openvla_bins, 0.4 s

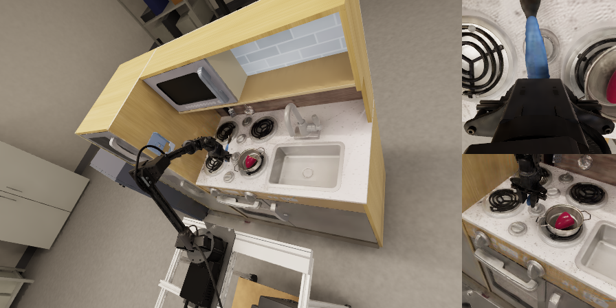R -25 19 950, 50 37 78, 85 -4 -53, 22. Camera 791, -53 -49 -69

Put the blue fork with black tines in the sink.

148 120 100 150 147 158 0
